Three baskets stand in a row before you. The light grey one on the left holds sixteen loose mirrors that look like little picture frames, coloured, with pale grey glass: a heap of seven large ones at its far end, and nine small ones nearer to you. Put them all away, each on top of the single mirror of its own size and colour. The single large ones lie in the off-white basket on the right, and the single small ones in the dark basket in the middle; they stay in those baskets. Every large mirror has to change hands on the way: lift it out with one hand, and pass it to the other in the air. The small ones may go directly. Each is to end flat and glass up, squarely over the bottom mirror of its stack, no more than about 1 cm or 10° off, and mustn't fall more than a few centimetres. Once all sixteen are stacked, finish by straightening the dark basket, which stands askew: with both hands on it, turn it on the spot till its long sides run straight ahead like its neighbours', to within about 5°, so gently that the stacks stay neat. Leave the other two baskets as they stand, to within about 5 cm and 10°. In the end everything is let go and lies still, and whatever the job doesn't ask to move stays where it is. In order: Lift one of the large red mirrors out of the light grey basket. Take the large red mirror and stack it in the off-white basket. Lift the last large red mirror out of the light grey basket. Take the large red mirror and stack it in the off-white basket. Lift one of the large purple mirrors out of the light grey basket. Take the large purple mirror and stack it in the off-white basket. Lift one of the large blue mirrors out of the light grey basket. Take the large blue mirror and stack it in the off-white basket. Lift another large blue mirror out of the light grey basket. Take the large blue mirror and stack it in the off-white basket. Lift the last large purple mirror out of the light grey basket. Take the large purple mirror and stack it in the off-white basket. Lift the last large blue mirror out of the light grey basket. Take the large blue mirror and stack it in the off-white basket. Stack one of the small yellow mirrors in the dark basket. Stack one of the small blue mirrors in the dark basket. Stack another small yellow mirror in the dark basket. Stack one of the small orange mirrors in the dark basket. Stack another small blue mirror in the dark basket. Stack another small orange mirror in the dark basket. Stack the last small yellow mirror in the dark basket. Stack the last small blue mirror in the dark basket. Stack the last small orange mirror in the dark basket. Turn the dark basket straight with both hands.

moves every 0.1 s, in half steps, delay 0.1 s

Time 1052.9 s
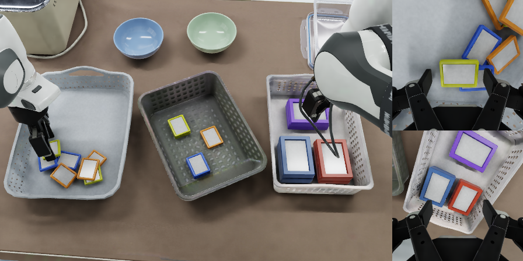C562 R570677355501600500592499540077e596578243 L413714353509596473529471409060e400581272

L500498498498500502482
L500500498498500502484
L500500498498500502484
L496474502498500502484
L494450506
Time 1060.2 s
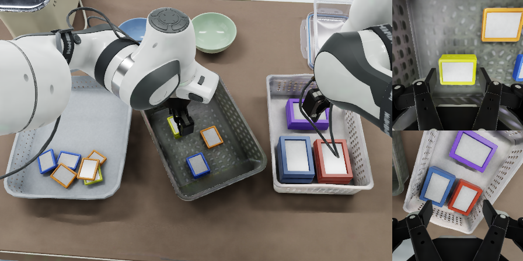C562 R570677355501600500592499540077e596578243 L488711369500600499540500408071e421589288

L504506504
L506506506
L504504504
L504502504
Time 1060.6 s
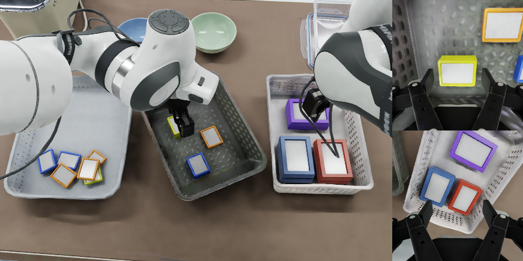C562 R570677355501600500592499540077e596578243 L489712370500600500540500408070e421590288

L500472502
L498444500
L479406489500510500500
L458376473498520500500
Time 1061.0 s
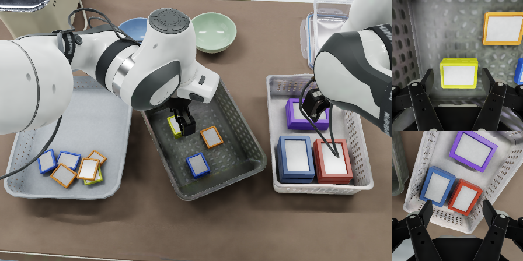C562 R570677355501600500592499540077e596578243 L490709371501600501540500408070e420589286

L431382457496526502500
L414402442496526500500
L405432431496524498500
L425462435494518498500
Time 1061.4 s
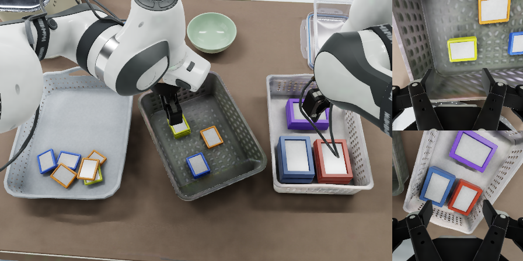C562 R570677355501600500592499540077e596578243 L481695369499600502528502404070e415584278

L423478433494516498500
L421486433494518498500
L413488430494522498500
L430486441496516496500
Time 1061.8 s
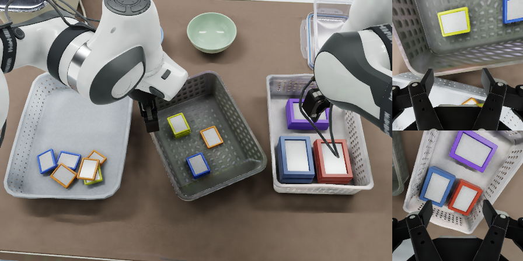C562 R570677355501600500592499540077e596578243 L470694362498600501520501402070e410581269

L425484439498516496500
L423484437498518496500
L415486434498522494500
L432486443498516494500
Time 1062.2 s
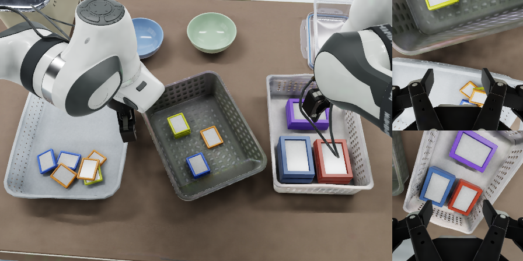C562 R570677355501600500592499540077e596578243 L460694356497600500512500401070e405580262

L430486443500516494500
L428488441500518494500
L419490436500522494500
L434490447500516494500
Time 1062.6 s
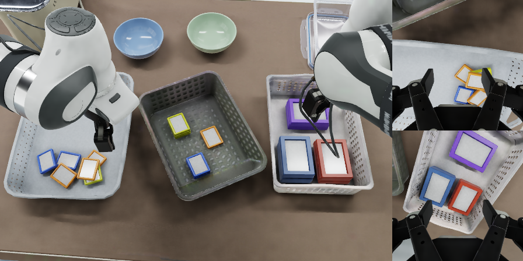C562 R570677355501600500592499540077e596578243 L450694351496600499504499400070e401579254

L434504447502518494500
L436516448502518494500
L434526449502520496500
L441522456502516496500
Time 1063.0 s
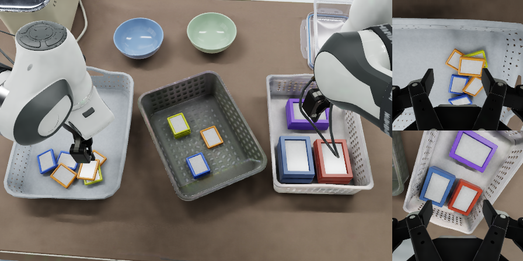C562 R570677355501600500592499540077e596578243 L441697345497600499496499400070e397579247

L456524467502514496500
L468524476504512498500
L479524483504510498500
L481522485502508498500
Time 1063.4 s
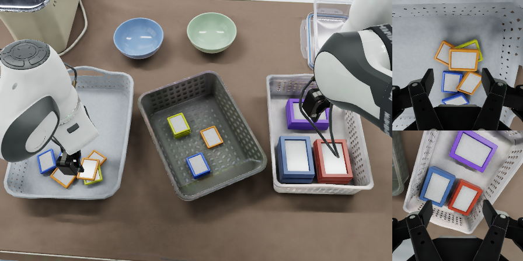C562 R570677355501600500592499540077e596578243 L436702341498600499491499400070e396580245

L481518489502508500500
L483516493502506500500
L484516495502506500500
L484516497502506500500
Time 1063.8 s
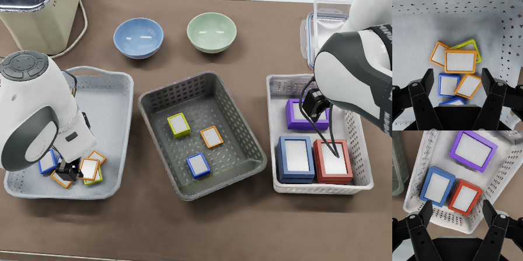C562 R570677355501600500592499540077e596578243 L436705340499600500490499401070e396580245

L482518497500506500500
L484514499500506500500
L484510501
L486506501
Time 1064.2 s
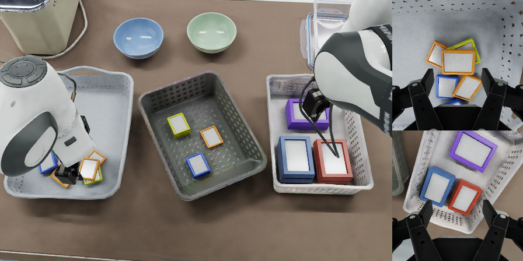C562 R570677355501600500592499540077e596578243 L435707340499600500489500401070e395580245

L488504501
L488504503
L488502503
L490502503
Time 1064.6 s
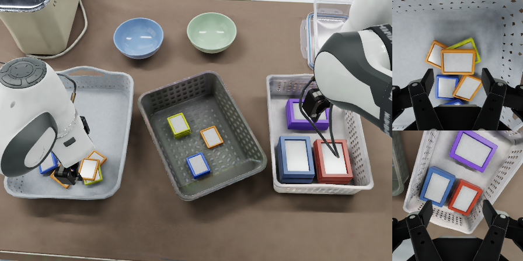C562 R570677355501600500592499540077e596578243 L434707340499600500488500401070e396580245

L492502501
L496502500
hold
hold
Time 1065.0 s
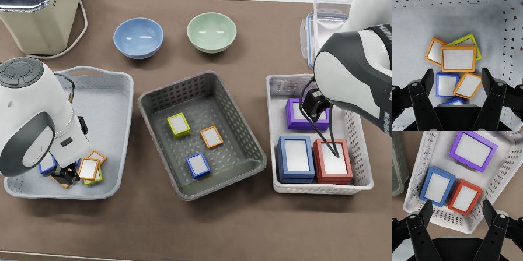C562 R570677355501600500592499540077e596578243 L433708340499600500487500401070e396580245

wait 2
L500508500
L500514500
L500520500
L500522500
L500522500
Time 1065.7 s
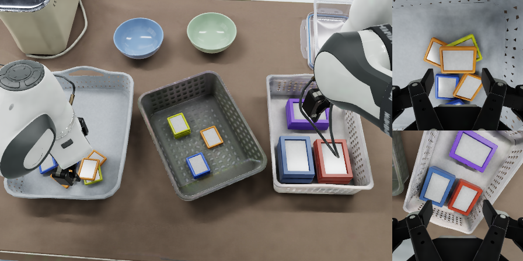C562 R570677355501600500592499540077e596578243 L433710340499600500487500401070e396580246

L500522500
L500516500
L500510500
L500504500
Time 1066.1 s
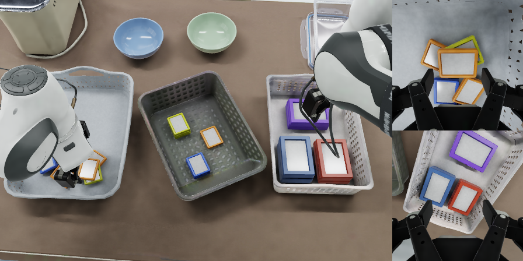C562 R570677355501600500592499540077e596578243 L433713340499600500487500401070e397579249

hold
hold
hold
L500498500500500500472
L500498500500500500472
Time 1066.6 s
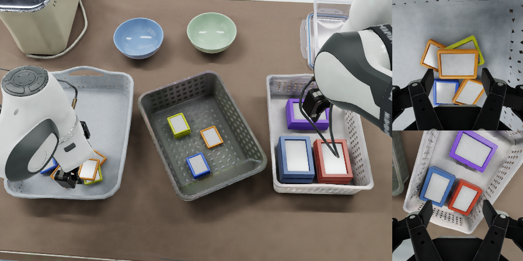C562 R570677355501600500592499540077e596578243 L433713340499600500487500401070e397579249

L500498500500500500472
L500498500500500500484
L500498500500500500484
L500498500500500500484
L502472500
L502446500
L516406505500492500490
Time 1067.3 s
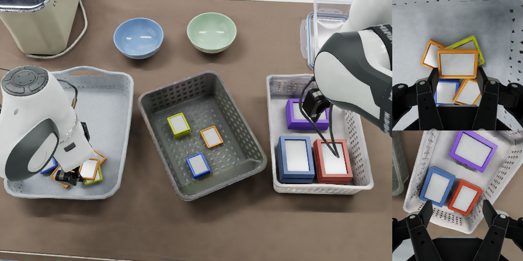C562 R570677355501600500592499540077e596578243 L434712340499600500487500401057e397579248

L530372504498486500490
L555376508500480500490
L577396507500478500490
L593424505498478498490
